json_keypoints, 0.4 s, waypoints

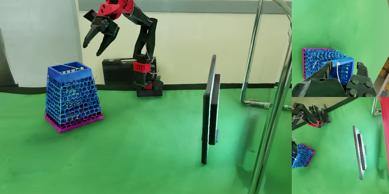R 179 -131 229, 46 -40 -79, 58 -54 61, 40. Camera 855 41 383, -91 -6 -41, -4 100 -7
{"arm": {"points": [123.6, -83.8, 324.1, 161.7, -115.1, 210.7, 196.3, -147.5, 247.0]}}

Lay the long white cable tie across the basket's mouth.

{"arm": {"points": [124.4, -81.4, 326.2, 162.1, -112.0, 212.4, 197.3, -144.5, 248.6]}}
